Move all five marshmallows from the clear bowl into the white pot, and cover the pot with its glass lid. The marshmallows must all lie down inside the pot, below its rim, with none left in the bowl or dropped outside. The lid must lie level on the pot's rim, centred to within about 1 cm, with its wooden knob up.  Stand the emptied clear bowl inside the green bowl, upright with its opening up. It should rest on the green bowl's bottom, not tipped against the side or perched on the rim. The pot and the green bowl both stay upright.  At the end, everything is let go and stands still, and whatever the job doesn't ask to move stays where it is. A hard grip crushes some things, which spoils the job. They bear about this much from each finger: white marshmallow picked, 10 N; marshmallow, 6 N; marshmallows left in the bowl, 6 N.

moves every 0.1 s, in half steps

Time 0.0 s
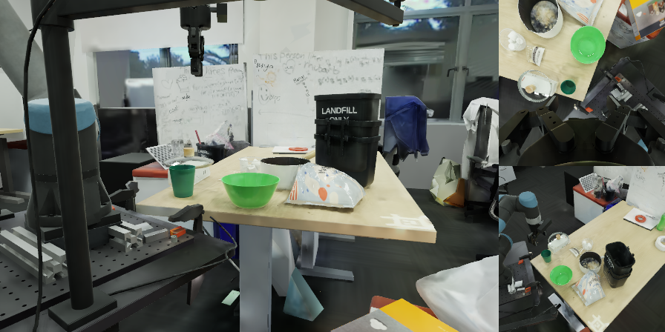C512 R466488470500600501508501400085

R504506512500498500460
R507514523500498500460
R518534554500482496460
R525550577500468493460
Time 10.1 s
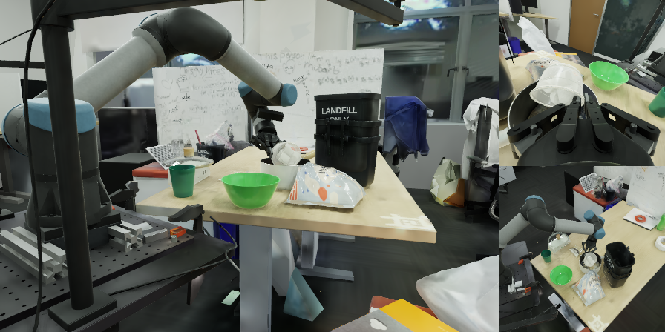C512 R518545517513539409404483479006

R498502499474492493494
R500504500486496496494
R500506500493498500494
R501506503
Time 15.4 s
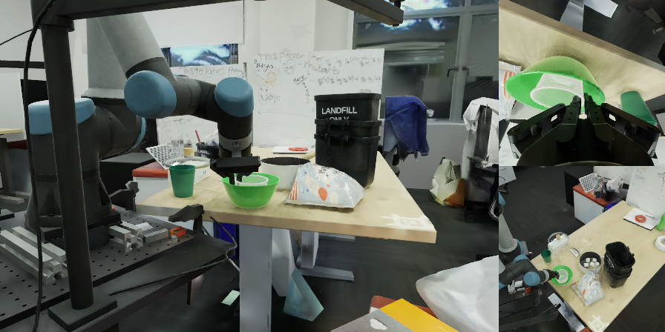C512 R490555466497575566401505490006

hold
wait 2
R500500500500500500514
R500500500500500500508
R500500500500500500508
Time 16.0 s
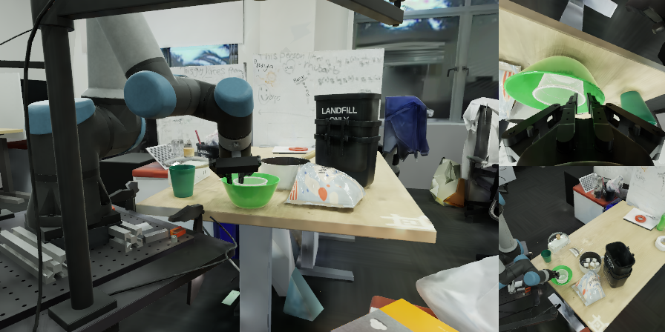C512 R490555466497575566401505490017

hold
R500486500
R500472500
R498444503
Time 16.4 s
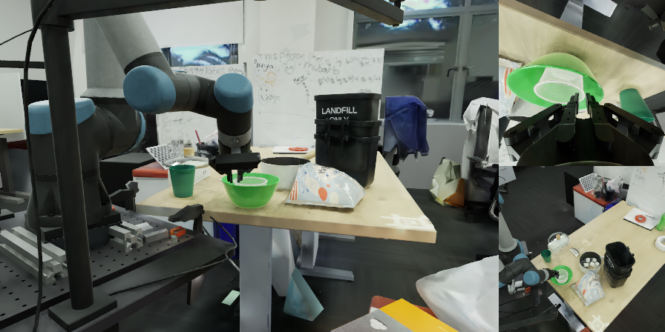C512 R490552466497575566401504490014

R496426507
R479412537490494494500
R463410567480490487500
R443428599466480483500
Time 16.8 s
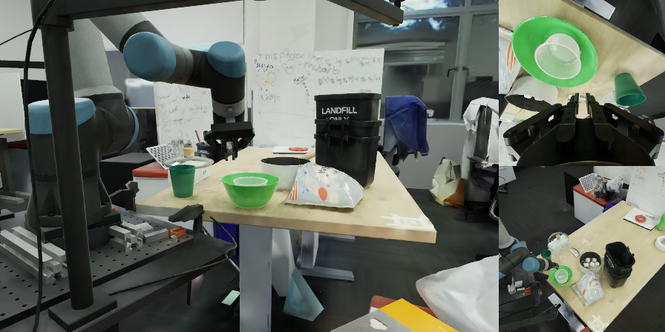C512 R485537474497581559401508485014

R436444606459476482500
R428466615455472481500
R425474613457472482500
R422486618456470487500
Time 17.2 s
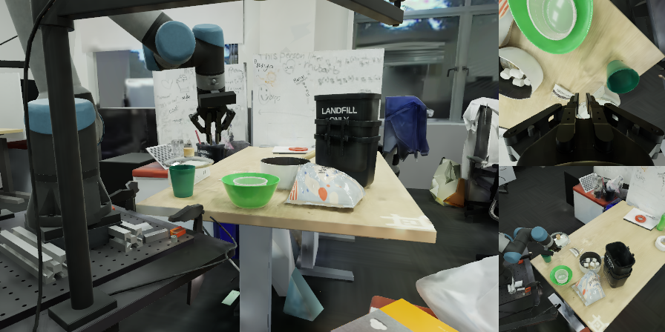C512 R472531494499594534407511466014

R421492616455468489500
R419500619454468490500
R418504616455468493500
R423508608467478496500
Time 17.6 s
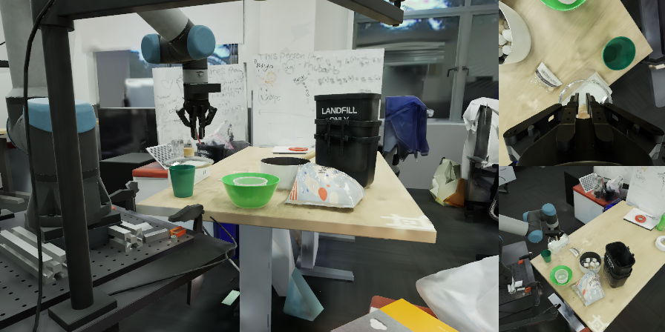C512 R457531516500600507416504446014

R429510599478484498500
R449510570491494499500
R465508549
R487506518
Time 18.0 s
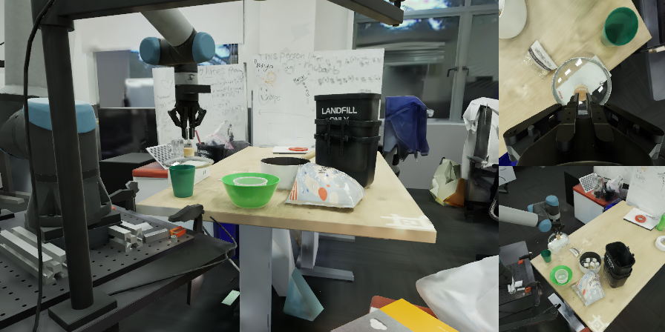C512 R448532528500600500419500442014

R495502508
hold
hold
hold
R501510503500500500539
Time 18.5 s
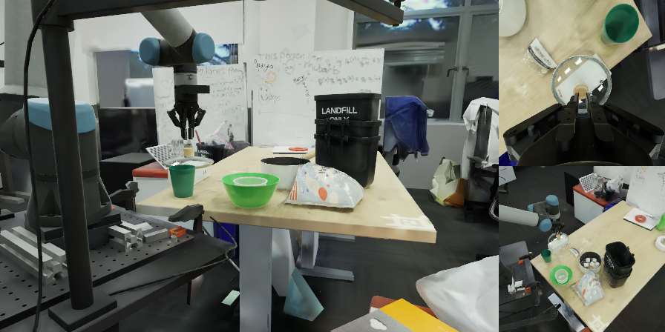C512 R448533528500600500419500442015

R501522503500500500539
R501536503500500500537
R502542501500500500524
R500546500500500500511
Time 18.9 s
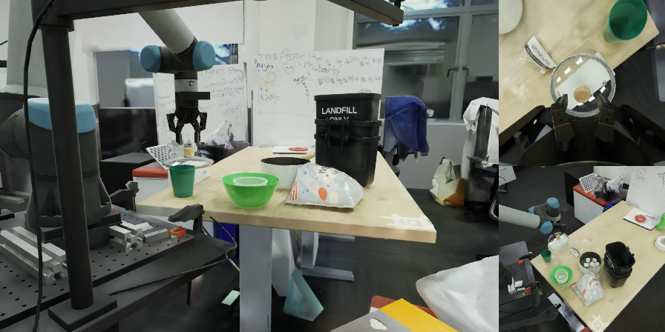C512 R448538529500600501419501442053

R500546500
R498538499
R498532499
R498518499
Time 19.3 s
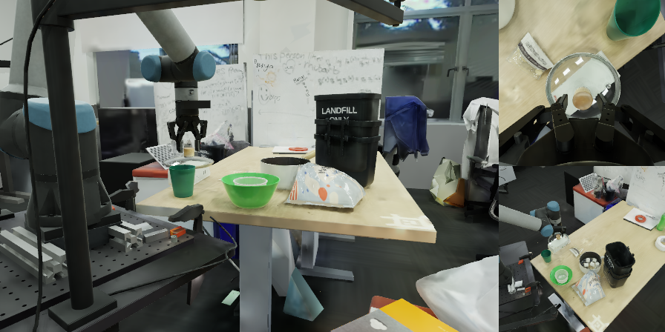C512 R448544529500600501419501442052

R498510499
hold
hold
hold
R498502499499500502460
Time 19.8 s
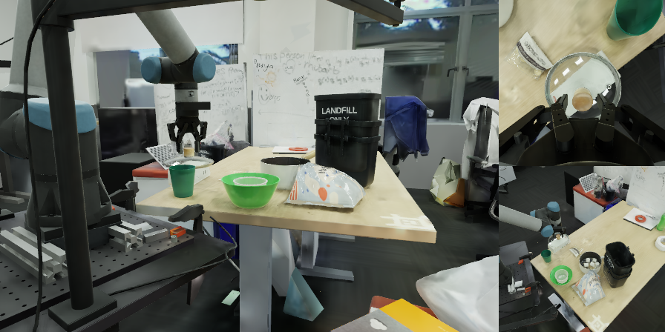C512 R448545529500600501419501442051

R498500499499500502460
R500500500500500500460
R502500501500500500466
R503486499500500500467
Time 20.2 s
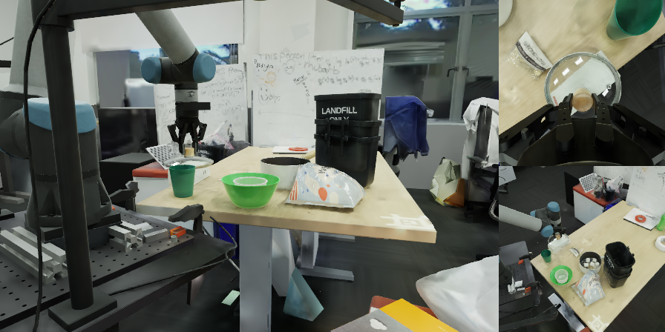C512 R448545529500600500419500442033

R501472498500500500467
R521448497500500500467
R542434498
R584436494
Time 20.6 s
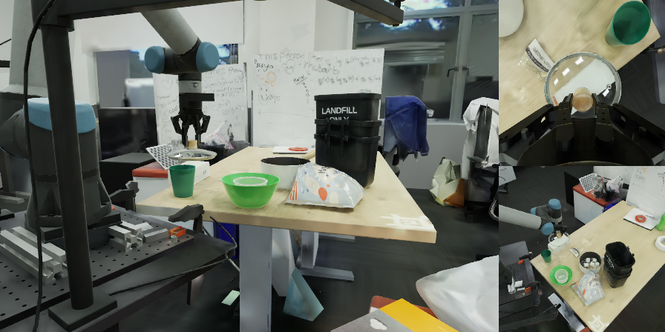C512 R452537528499600499419499442033

R611448489
R633464486
R638474487
R641486486
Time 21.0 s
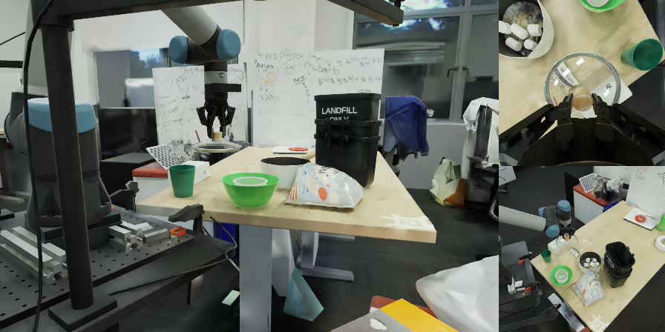C512 R475531525499600500419500442033

R642492485
R639496485
R639498485
R638498482
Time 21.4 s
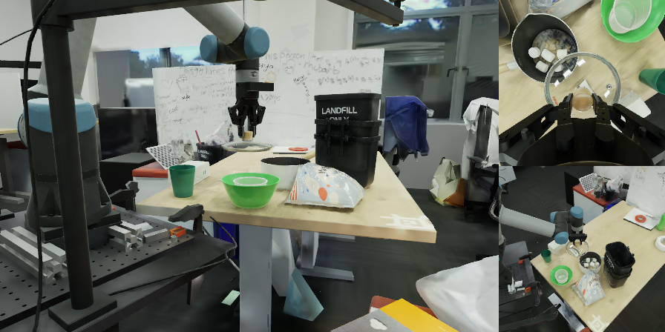C512 R497531523500600500419500442033

R639496481
R629496479
R620498478
R585502480
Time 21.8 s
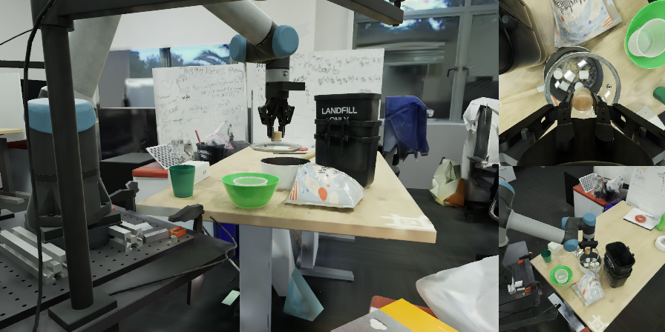C512 R523530519500600500419500442033

R558504487
R525504494
R513500498
hold
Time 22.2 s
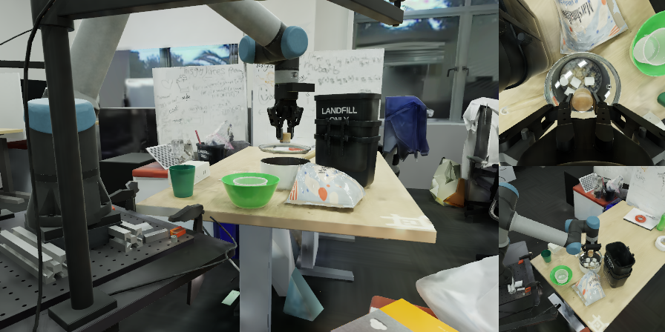C512 R528531518500600500419500442033

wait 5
R500512500
R500526500
R499540502
R499544502
R499536502
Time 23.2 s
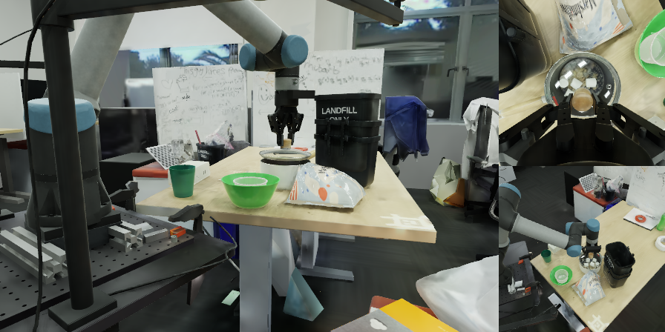C512 R528537518500600500419500442033

R498526499
R498512499
R498508499
R497504501
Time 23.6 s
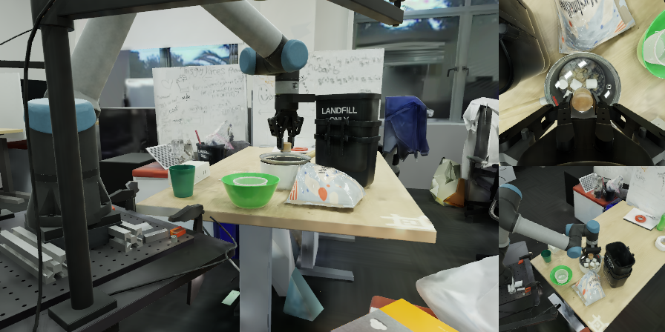C512 R528539518500600500419500442033

hold
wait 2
R498500499500500500523
R498500499500500500523
R500500500498500499523
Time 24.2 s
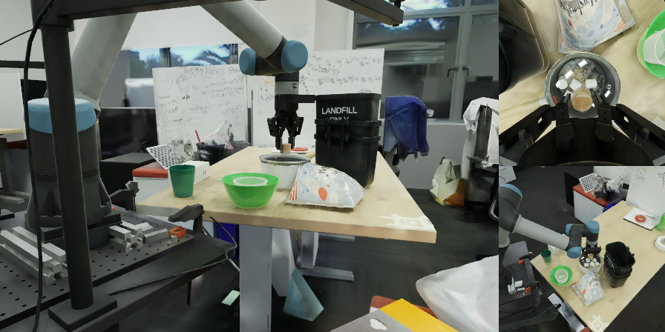C512 R528539518500600500419500442041

R500498500498500499515
R500486500
R500474500
R500440500
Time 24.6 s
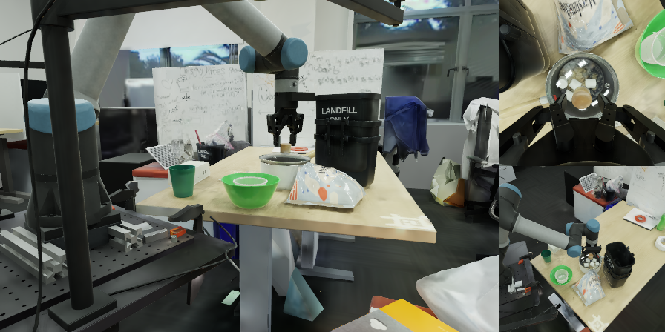C512 R528537518500600499419499442056

R502412501
R502392501
R502390501
R500416500
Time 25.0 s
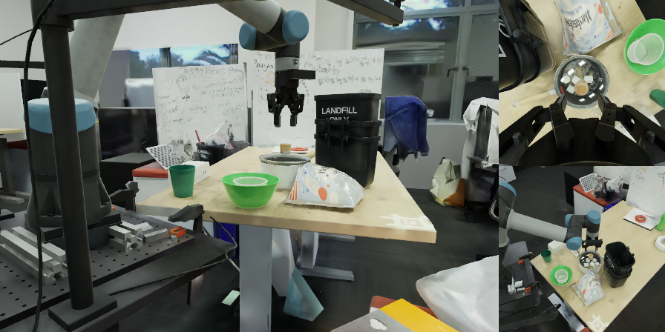C512 R528522518499600499419499442056

R500440500
R500472500
R502482501
R502492501
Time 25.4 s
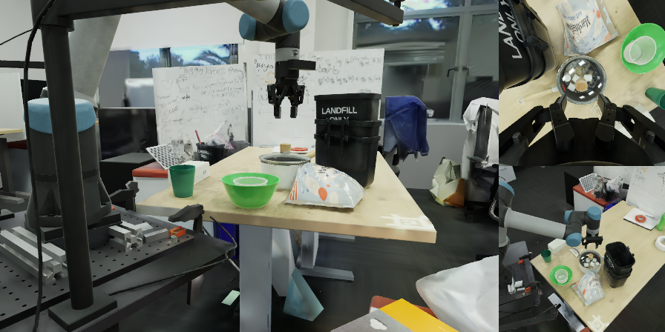C512 R528515518500600499419499442056

R502492501
R500494500
R500494500
hold
hold
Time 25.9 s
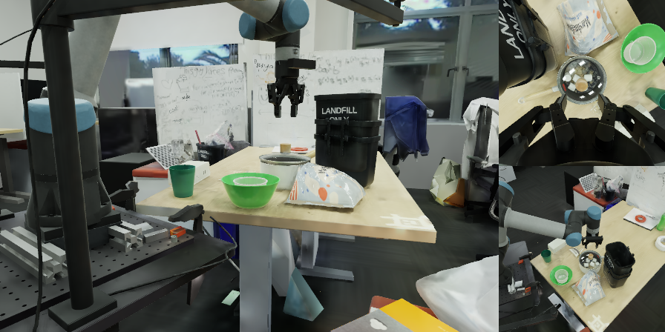C512 R528515518500600499419499442056

hold
hold
hold
hold
